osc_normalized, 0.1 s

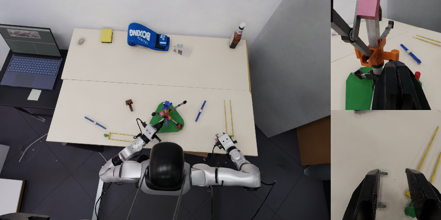R 215 -292 67, 74 26 -62, 54 -78 32, 31. L 246 32 149, 75 -66 -10, -66 -75 0, 0. Camera -13 14 1079, 33 1 -94, 6 -100 1

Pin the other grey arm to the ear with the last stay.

[-0.033, -0.001, -0.011, 0.046, 0.041, -0.006, 0.21, 0.000, 0.000, 0.000, 0.000, 0.000, 0.000, 1.00]
